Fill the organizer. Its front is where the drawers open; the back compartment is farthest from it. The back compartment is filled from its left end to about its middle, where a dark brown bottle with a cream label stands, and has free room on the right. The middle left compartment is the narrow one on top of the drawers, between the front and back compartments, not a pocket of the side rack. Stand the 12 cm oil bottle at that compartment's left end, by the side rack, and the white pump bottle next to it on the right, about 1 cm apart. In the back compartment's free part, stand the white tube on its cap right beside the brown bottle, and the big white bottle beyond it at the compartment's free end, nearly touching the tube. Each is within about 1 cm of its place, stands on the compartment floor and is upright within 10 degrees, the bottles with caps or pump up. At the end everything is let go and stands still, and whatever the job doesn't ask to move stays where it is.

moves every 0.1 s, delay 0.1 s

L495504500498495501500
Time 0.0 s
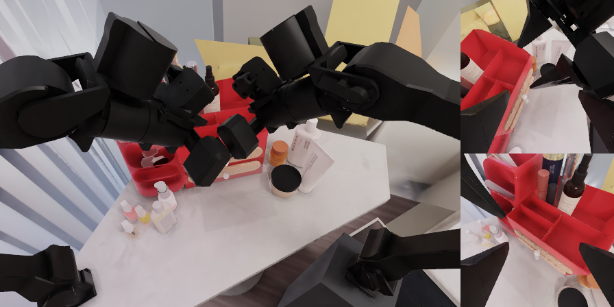C552 R502582334444569546563500577087 L494577319563566541553501415087

L490508499495490503500
L482514499492484505500
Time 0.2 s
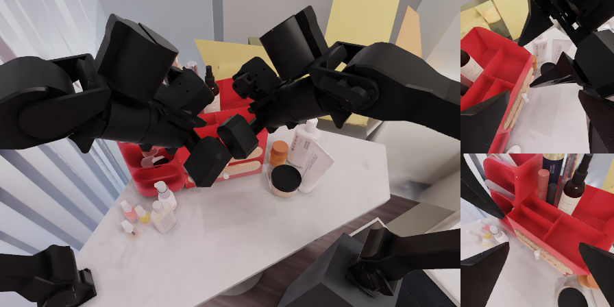C552 R502582334444569546563500577086 L493578319561567542557500418086

L478516499490480506500
L474521499490478507500
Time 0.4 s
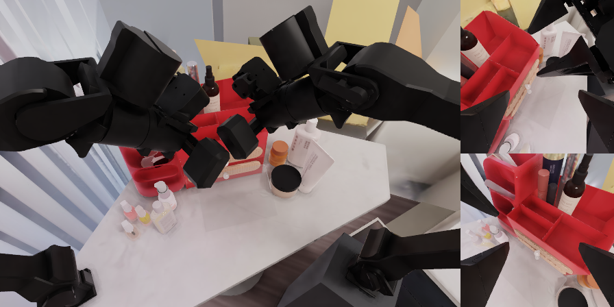C552 R502582334444569546563500577086 L489581319553572545566498425086

L470523500490477507500
L461530499490477507486
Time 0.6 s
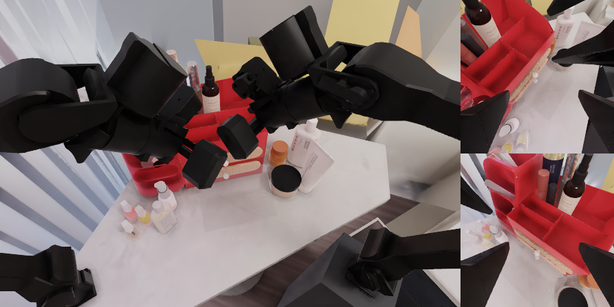C552 R502582334444569546563500577086 L484585319542578547577497437086

L454536498489478506486
L454537497490479506491
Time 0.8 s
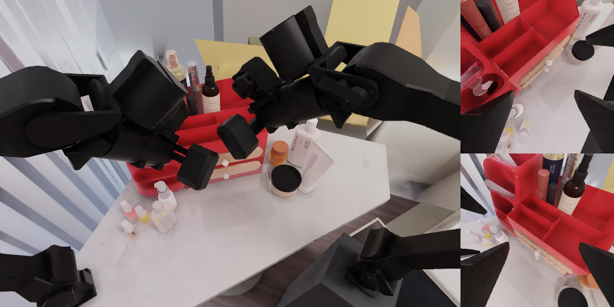C552 R502582334444569546563500577086 L475591319530583548587497450072

L457533498491480506500
L468525498493485504495
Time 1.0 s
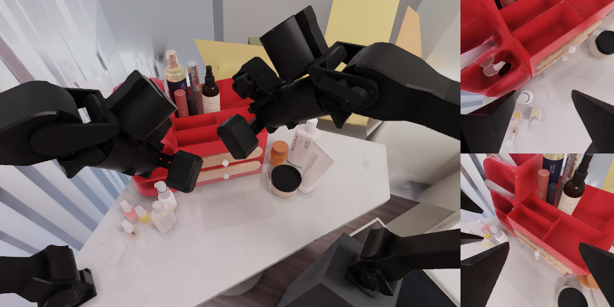C552 R502582334444569546563500577086 L466598319519587546593499464066

L477518499495490503500
L489508499498496501500
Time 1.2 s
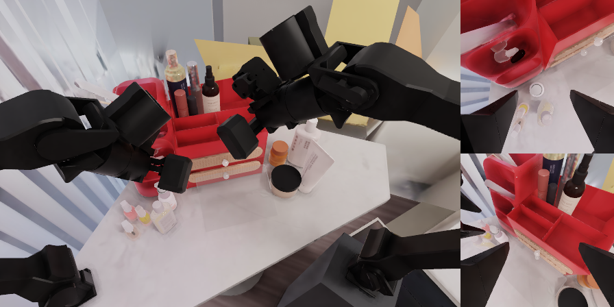C552 R502582334444569546563500577086 L460603319512589543596500473063

L496503499
hold
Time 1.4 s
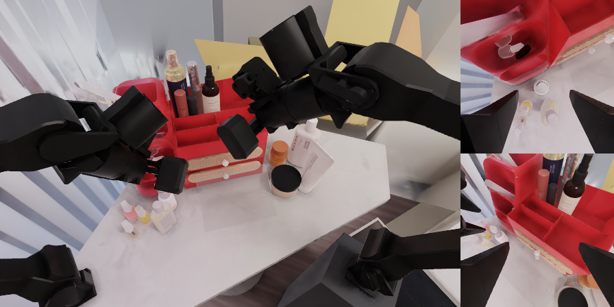C552 R502582334444569546563500577086 L458604319510590543597501476064

hold
hold
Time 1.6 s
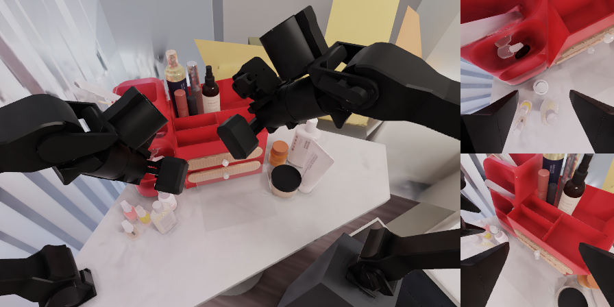C552 R502582334444569546563500577086 L458604318510590543597500475064

hold
L500504500498496501500
L500507501497491500500
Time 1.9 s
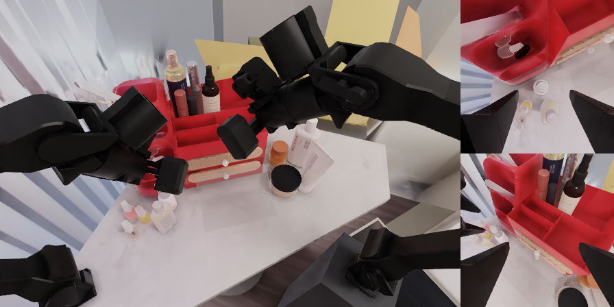C552 R502582334444569546563500577086 L458604318510590542597500476064

L500510502497487500500
L500513501496485500500
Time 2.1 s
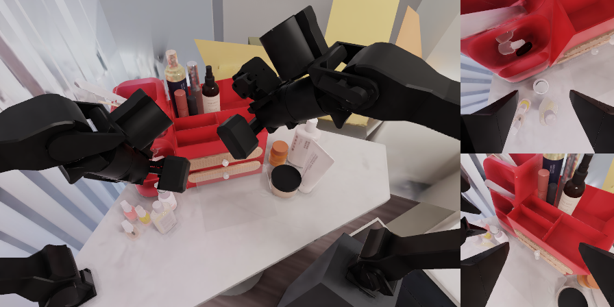C552 R502582334444569546563500577086 L458606319507591541599500483064

L501517502496486500493
L500520503496487500493
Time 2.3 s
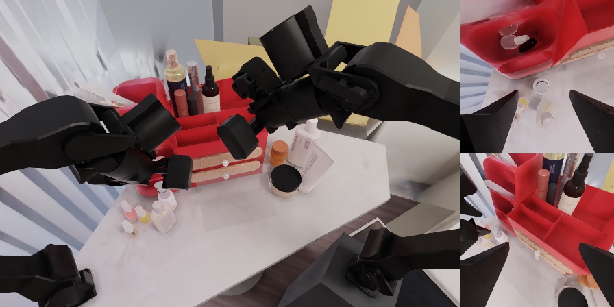C552 R502582334444569546563500577086 L459609319503592539600500494060

L500524504498493500488
L500526504500498500488
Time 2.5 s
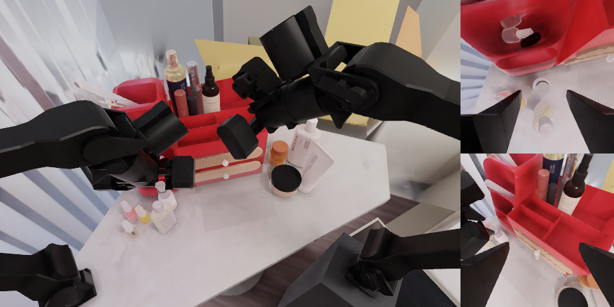C552 R502582334444569546563500577086 L459612319500593538600500500056

L501525504
L500521503
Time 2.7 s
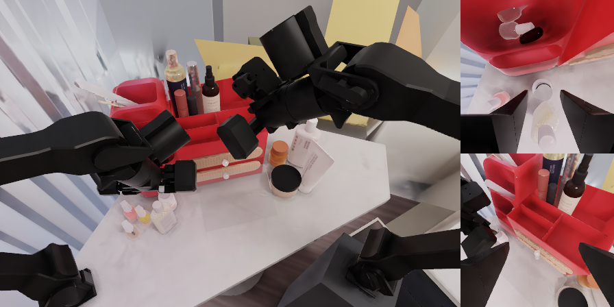C552 R502582334444569546563500577086 L459618320500593537600499502043

L500517503
L500516502
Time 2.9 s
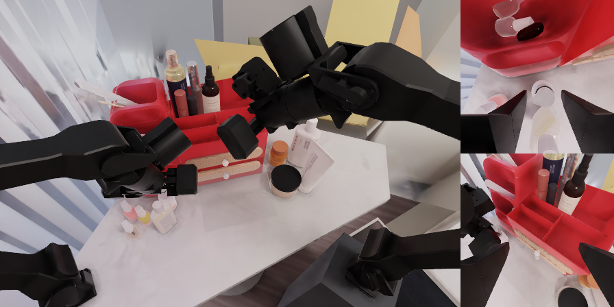C552 R502582334444569546563500577086 L459621321500593538600499502042

L500509501500500501470
L499503500499500501470
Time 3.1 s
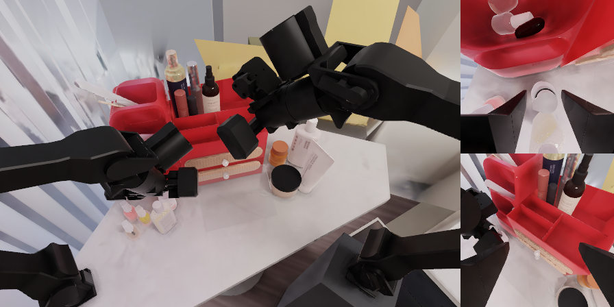C552 R502582334444569546563500577086 L459625321499593538600500502036

L499500500500500500484
L500500501500500500493
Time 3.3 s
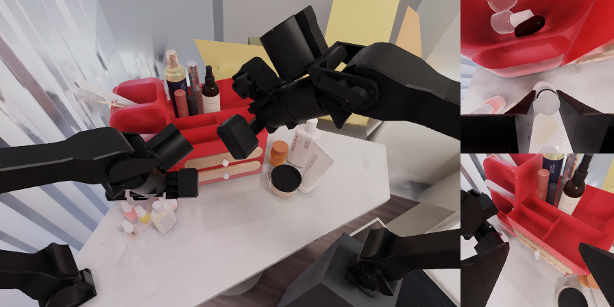C552 R502582334444569546563500577086 L459625321499593537600500503021

L500500500500501500493
L500500500500501500493
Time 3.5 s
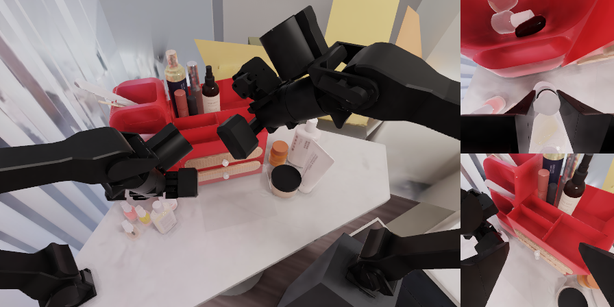C552 R502582334444569546563500577086 L459625321499593537600500503021

hold
hold
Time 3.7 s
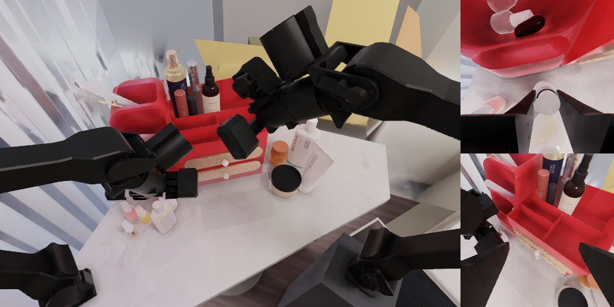C552 R502582334444569546563500577086 L459625321499593537600500502021

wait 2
R512503499501503500500 L500485500
R524506499501506501500 L500470500501502500490
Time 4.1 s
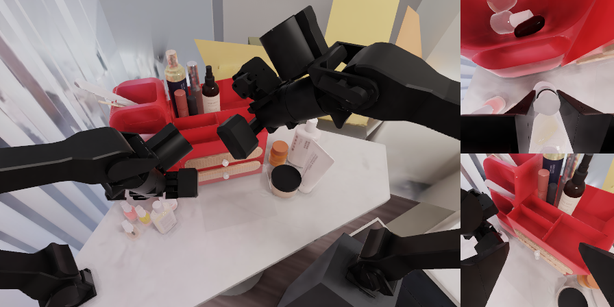C552 R502583333444569546563500577086 L459624321499593537600500502021

R538510498503511502494 L501451500502503500490
R547512498504515503494 L500440500502504500490
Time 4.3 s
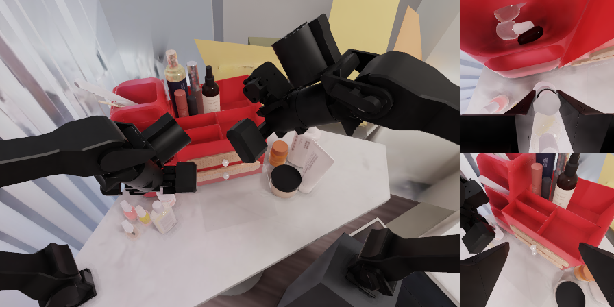C552 R506584333445569548566500575086 L459620321499593537600500501021

R552513498504517503488 L502434500503504500490
R552513498504516503491 L503433500503505500490
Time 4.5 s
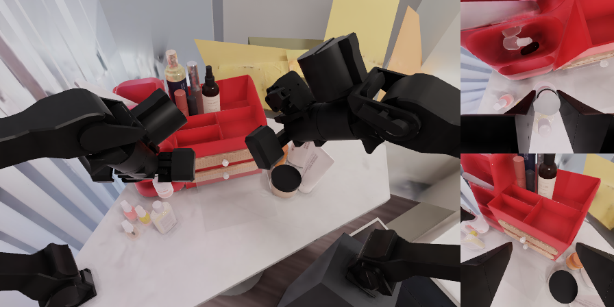C552 R518586332451566557575499566075 L459605322501592539600500498021

R554514497503514502492 L512435498504506500490
R556515497503512502500 L521438496505506499490
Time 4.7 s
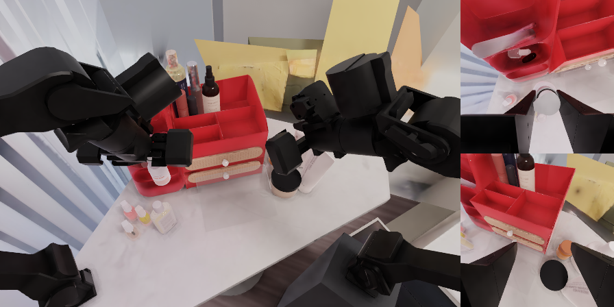C552 R525588332455563563580499560066 L460594322502591541600500495021

R552515497502509502494 L532451509506507499490
R546513497502507501500 L538462523507508499490
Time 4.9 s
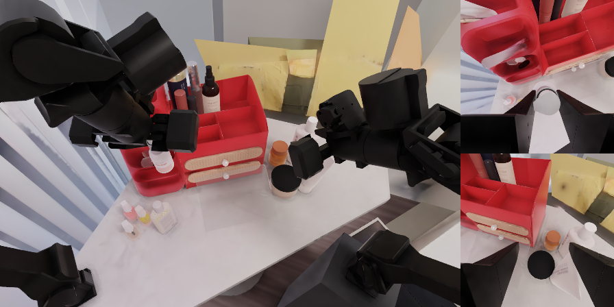C552 R540592331461561569587499550061 L466579321506589544599499489021

R533509497502505501500 L535482543503505501490
R523506498502503501500 L529495555500503501490
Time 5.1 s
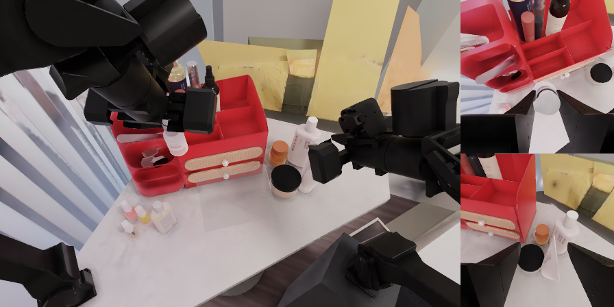C552 R547594330463560571588500547058 L472574325508588547599499485021

R511503499 L522505560
R503500500 L519507556
